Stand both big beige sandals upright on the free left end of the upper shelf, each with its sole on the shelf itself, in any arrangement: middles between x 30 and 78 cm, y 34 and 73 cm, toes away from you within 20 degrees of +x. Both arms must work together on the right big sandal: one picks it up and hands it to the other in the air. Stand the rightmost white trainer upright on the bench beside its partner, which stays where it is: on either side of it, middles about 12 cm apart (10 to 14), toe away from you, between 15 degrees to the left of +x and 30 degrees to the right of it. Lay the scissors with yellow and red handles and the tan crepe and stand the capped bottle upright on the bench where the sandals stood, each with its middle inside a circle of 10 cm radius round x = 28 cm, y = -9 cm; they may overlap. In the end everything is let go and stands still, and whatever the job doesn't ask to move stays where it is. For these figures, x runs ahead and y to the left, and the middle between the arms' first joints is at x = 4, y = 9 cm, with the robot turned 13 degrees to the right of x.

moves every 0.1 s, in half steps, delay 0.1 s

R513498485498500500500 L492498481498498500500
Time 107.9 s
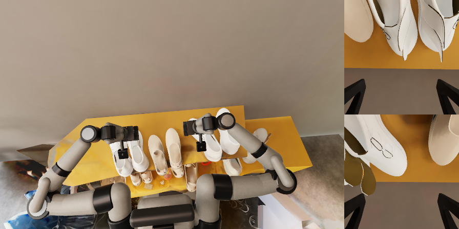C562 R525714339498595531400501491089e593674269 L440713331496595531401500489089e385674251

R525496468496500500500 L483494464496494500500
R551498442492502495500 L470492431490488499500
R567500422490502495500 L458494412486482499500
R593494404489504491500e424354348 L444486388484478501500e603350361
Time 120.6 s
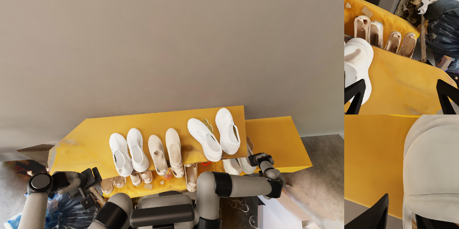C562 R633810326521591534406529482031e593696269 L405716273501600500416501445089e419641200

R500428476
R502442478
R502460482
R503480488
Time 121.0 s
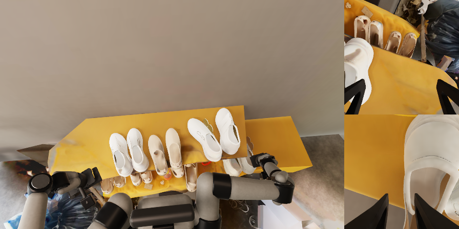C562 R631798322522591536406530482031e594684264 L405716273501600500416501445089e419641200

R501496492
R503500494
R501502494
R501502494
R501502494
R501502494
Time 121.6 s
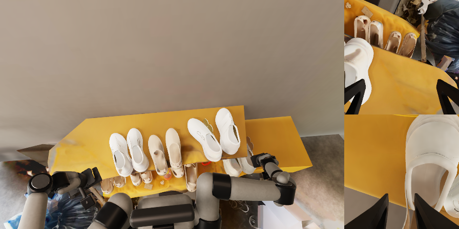C562 R631796322522591535406530482031e594682263 L405716273501600500416501445089e419641200

hold
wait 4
R492498483495506508500
R485494466493514515500
R465492445487526527500
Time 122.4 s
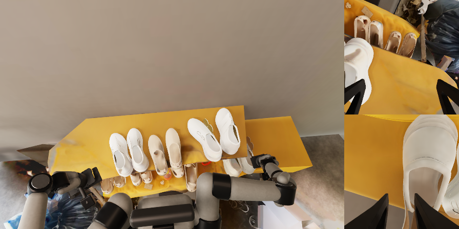C562 R630797319521592532405526485031e594681263 L405716273501600500416501445089e419641200

R452490433483534535500
R434496436478542540500
R425500445478546542500
R413508460478546544519
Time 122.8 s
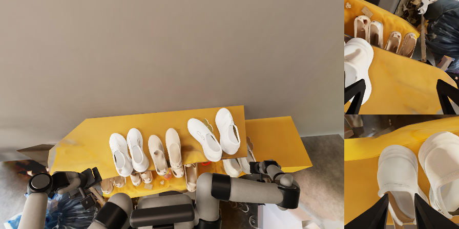C562 R619796305503599516401501511031e594677261 L405716273501600500416501445089e419641200

R411514468476546542519
R412522478476546544540
R413528482476546544540
R419528483478546544528
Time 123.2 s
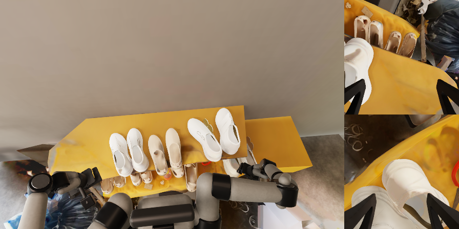C562 R601799297474597502414476546071e594680262 L405716273501600500416501445089e419641200

R417528482478546546509
R419528483479546548500
R419530481479546548500
R422530479481546549500
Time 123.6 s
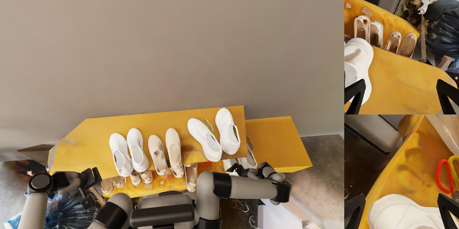C562 R584804293444583501446463576088e594691265 L405716273501600500416501445089e419641200

R424528477481546549500
R426526475484548547500e502574482
R426526473484548547500e501574472
R426524455481548549500
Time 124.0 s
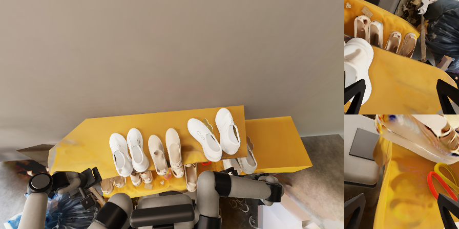C562 R570808291422561517489461591088e594705264 L405716273501600500416501445089e419641200

R426526449481550549500
R427522459484550547500
R427520459486552547500
R426516455484552547500
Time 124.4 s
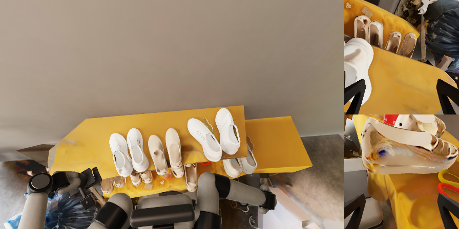C562 R556812284416536540533475591088e592719256 L405716273501600500416501445089e419641200

R423516443482552547500
R427514447482550545500
R432512458484548543500
R441508468487540535500
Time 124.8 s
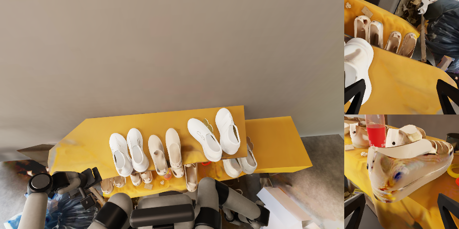C562 R541814275427517566567500574088e588732242 L405716273501600500416501445089e419641200

R448506473489536529500e466540435
R462504478490528523500e471528441
R466504479492522519500
R477502486495514514500
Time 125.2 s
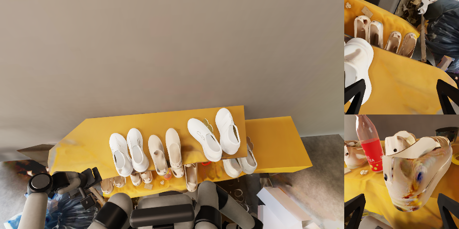C562 R532815270441509580580520556088e582739231 L405716273501600500416501445089e419641200

R487502493497510508500
R494502499e494502477
Re498500482
R496504496
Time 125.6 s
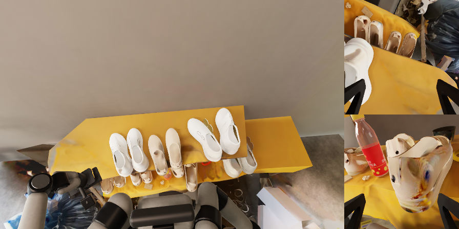C562 R529814270445507584582525552088e579741227 L405716273501600500416501445089e419641200

R496504496
R498504498
R498504498
hold
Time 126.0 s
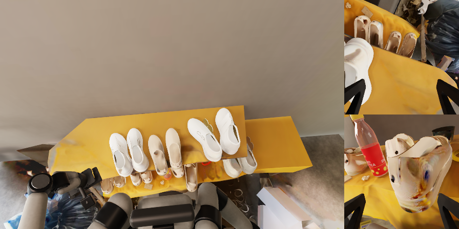C562 R529815269446507584582525551088e579741226 L405716273501600500416501445089e419641200

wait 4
R493492513502510498500
R485486527502520496500
R482488543504522498500
R487500549502520496500e478510460
R493506558502516498500e473516467
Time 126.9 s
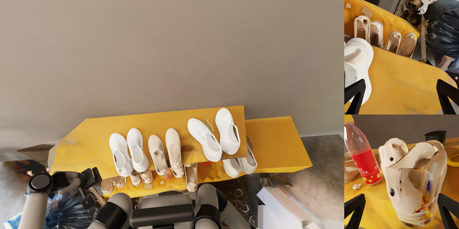C562 R526814276456507590588521541088e577742222 L405716273501600500416501445089e419641200

R491508555502512502500
R491512551502510500500
R497510554502510498500
R500506544502506498500e479514490
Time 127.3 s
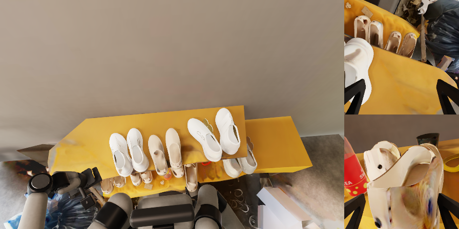C562 R524815286464506593592521534088e572745219 L405716273501600500416501445089e419641200

R503504532502504498500e481510486
R501502510
R496500500
R500500500500500502460
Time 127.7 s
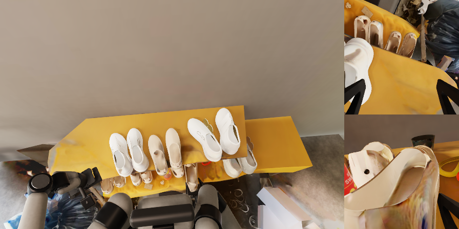C562 R525817291467506594593518532089e570747218 L405716273501600500416501445089e419641200

R500500502500500502460
R500498502500502502460
R500498502500502502460
R502500502500500500460
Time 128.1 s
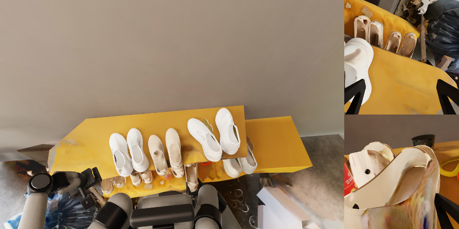C562 R525817291466506594593519532081e570747218 L405716273501600500416501445089e419641200

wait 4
R503482492500494500490
R505464486500488502490
R529444491504478502490
R549438496506472505460
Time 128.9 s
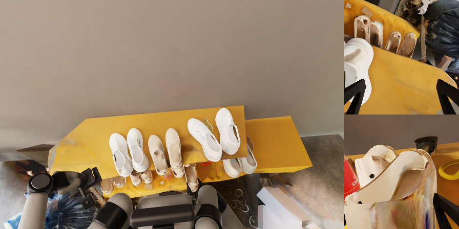C562 R526813290462507592591521536077e575742220 L405716273501600500416501445089e419641200

R565418496508462501460
R570400500510458499460
R556402485509450495460 Le491514493
R539414471505448490490 Le489516493
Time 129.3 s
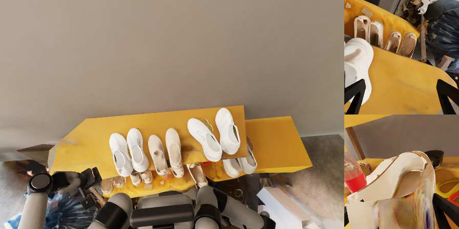C562 R539797288441503580579519558076e592726235 L405716273501600500416501445089e419641200

R517430447501446490490
R508440434499444488490
R501458426497444490490
R495470425497444492490e499450530
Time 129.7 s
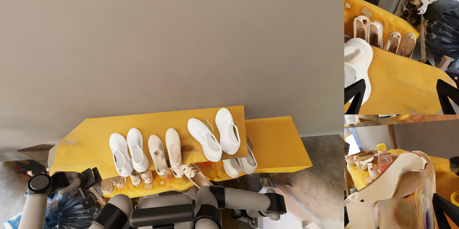C562 R543785276416510553554515583076e598709254 L405716273500600500416500445089e417643199

R482486434496450496490e499470508
R472496453500458498490 Le491514493
R448510477502462500490 L505518494496490498500e493516491
R424518479500462504490 L513534493496484496500
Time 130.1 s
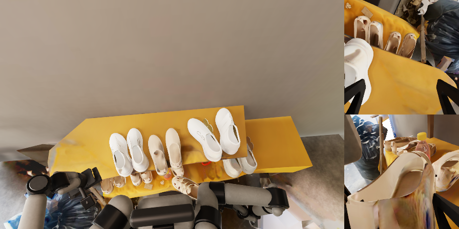C562 R539784264404516522525517595076e598704257 L405716273501600500417501444089e417644199

R400528491497464506490 L521564486495470493460
R380534497497466510490 L532584479491462491460
R369532506499470510490 L535598471487454493463
R369530510499474510490 L537604469485450493483e494516497
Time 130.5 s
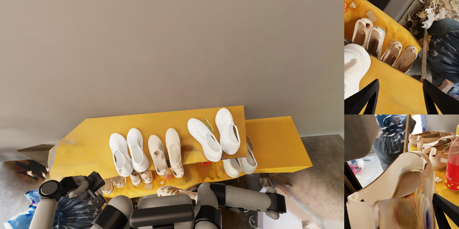C562 R519792262401515495498520598076e597711252 L410730270508600496432503427048e417646198

R365524510501476508490 L541606466483450492500e486522503
R362520511503476508490e450602453 L541602472482452496500
R361510507505476507490e440596470 L543600474480452498500
R363508507506478505490 L551604465478452496500
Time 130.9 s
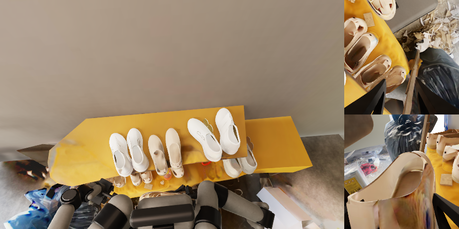C562 R493799261404511476479523595076e590730241 L418751264515598490464496407037e414649200

R367500500506482503490 L554598463478454498500e448534541
R371496488504482500490 L554594461478456498500e439544549
R387494486504484500490 L547578472484462501500
R400492495504488500490 L538566477486468503500
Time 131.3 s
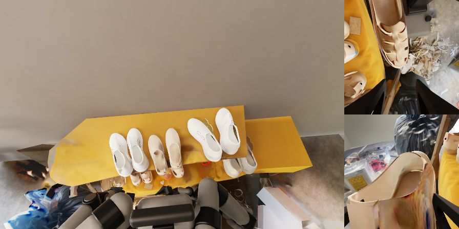C562 R468802258408512462466524591076e577745237 L429771258522596483496483402037e405654209

R424496497504492498490 L541556468484474501500
R438496496504492498490 L535546467484478501500
R458496496504494500490 L524532476488484501500
R470496499 L518524478492490499500
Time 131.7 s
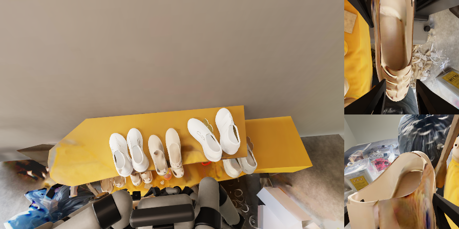C562 R453801256411514457460524589076e567752237 L435780255524595480515476404037e396661221

R486498501 L510512483494494499500
R494498501 L503506484494498499500
R498498502 L501502490
R498498502 L501502490
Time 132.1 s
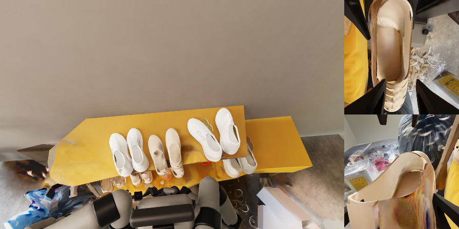C562 R451801256411514456460523589076e565754237 L437782254525595480518475405037e394663224

R498498502 L501502488
L501502488
L499502492
L499502494
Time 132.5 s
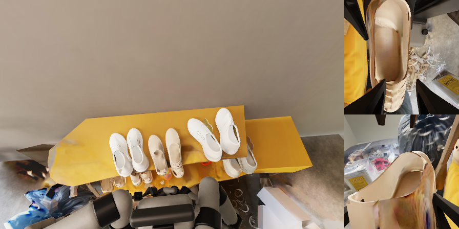C562 R451801256411514456460523589076e565754237 L437783253525595479518475405037e394663224

L500500496
hold
hold
hold
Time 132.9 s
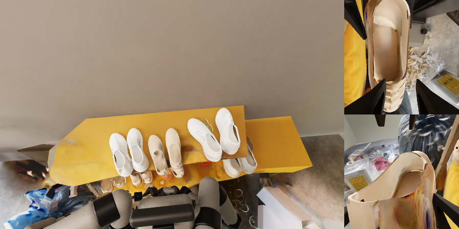C562 R450801256411514456460522589076e565754237 L436783253524595479518474405037e394664225

L503520492498496498500
L505542484498494496500
L506562480498494496500
L512566479497494494500
L519562486499498494500
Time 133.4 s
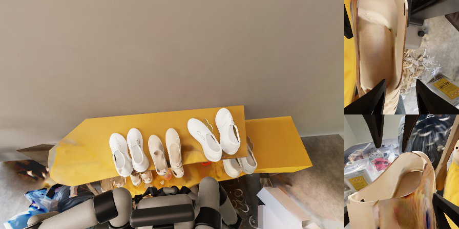C562 R450801256411514456460522589076e565754237 L437792248527593476522470407037e391670232

L523556488
L523542494
L514532495
L506516501502500500463
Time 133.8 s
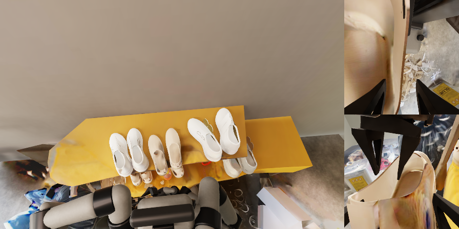C562 R450801256411514456460522589076e565754237 L440802245530592476522469407037e388680240

L500506504502500502463
L497500508504498502478
L500500504502498500494
L497500506502500500494
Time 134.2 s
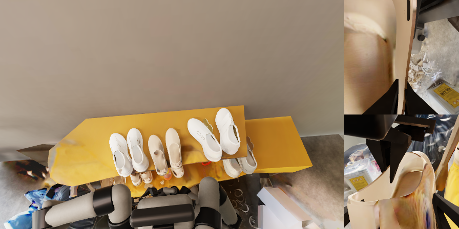C562 R450801255411514456459522588076e565754237 L441803245529593476522469407006e387682242

L499500506502500500494
L500500504
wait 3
R500500500500500498515
R500500500500500498515
R500500502500500500513
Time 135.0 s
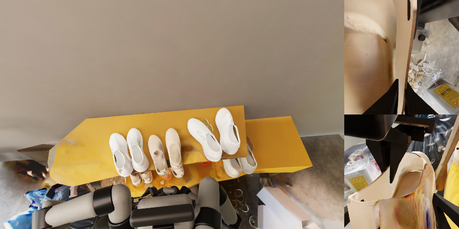C562 R450800256411514456459522589081e565754237 L441803245529593477522470407006e387682242

R502506498
hold
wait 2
R516498505
R531496515
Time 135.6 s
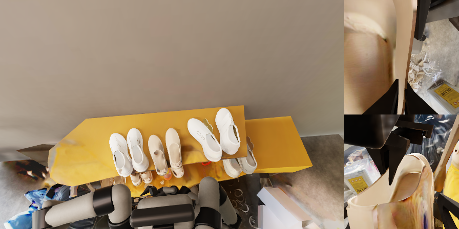C562 R450800256411514456459521589088e565754237 L441803245529593477522470407006e387682241

R552496521 L484492497
R564492530 L467486493
R563498518502508500500 L450466495502504502494
R556504505502514500500 L444452495501506506494
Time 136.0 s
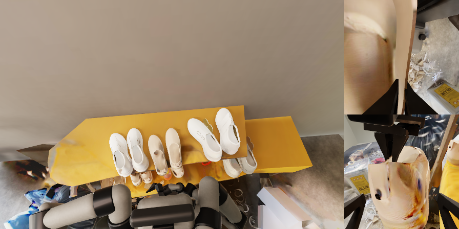C562 R460799261411514457461521589088e571750238 L437801245529593477522470407006e388677238

R557516495502530502500 L432430500503508510494
R560526498504544502500 L429412506505512511494
R570530500502550502500 L417402504507512513494
R574528507502552504500 L413400502507512515494
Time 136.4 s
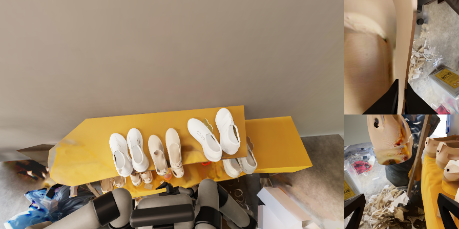C562 R471801265403513482484515597088e578744234 L424787244522594476516472405006e397661221

R579530517500552502500 L416400500505512514494
R579528517498552502500e515480487 L413398504507514515494
R578524521500554504500e511486495 L415400502507518515494
R582526526500552502500 L417402502507520515494
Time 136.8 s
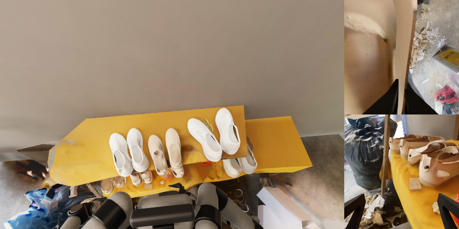C562 R487806270403511521522513597088e582739228 L407767244511597477507476403006e415649201

R577522535498554502500 L420412515507524511494e542502456
R575522535498554504500 L424424521505526509494e515510471
R564522542497550506500e486514499 L422442541503532506494
R556522549497548506500e483518510 L426456560504540502494
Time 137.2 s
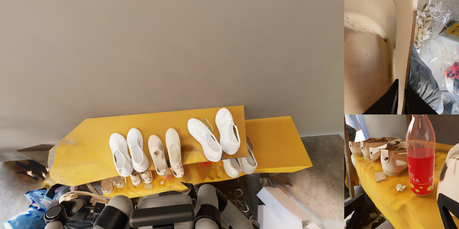C562 R503811278417509555556514582088e580740225 L391750247500598480490480403006e421648194

R541512560502536502500 L423474575500548500494
R531508561502530502500 L418484587498550500494
R518506542502520502500 L419494597498552500494
R510504527500514502500 L423500595496554500494
